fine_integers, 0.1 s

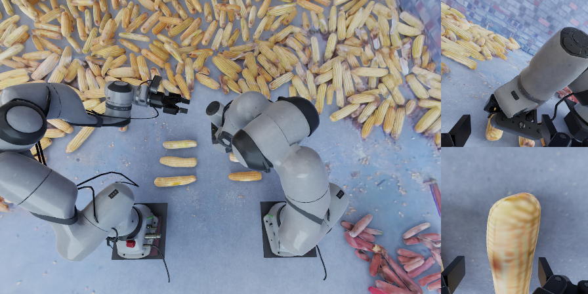R 417 -155 39, -3 -39 -92, 100 3 -4, 80. L 497 99 249, -14 -97 -22, -87 2 50, 78. Camera -9 -48 1165, 32 0 -95, -1 -100 0
41661,-15532,3937,19745,20551,-4439,7976,49684,9878,24927,15220,-10213,6300,7753

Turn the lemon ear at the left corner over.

42512,-15447,1460,19702,20375,-4017,3945,49685,9877,24927,15210,-10233,6317,7807
